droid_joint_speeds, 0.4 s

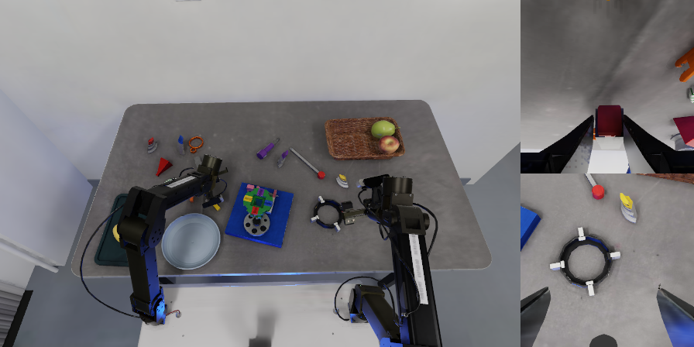R joints -7 55 61 -61 -10 -15, 247 -305 218, 55 10 -83, 18 -98 0, 84. L joints -21 114 71 -12 -29 146, 470 202 47, 61 26 -75, -37 93 1, 22. Camera -121 -34 986, 53 2 -85, -1 -100 -3

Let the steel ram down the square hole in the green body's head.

[0.00, 0.00, 0.00, 0.00, 0.00, 0.00, 0.00, 0.00, 0.00, 0.00, 0.00, -0.01, -0.01, 1.00]
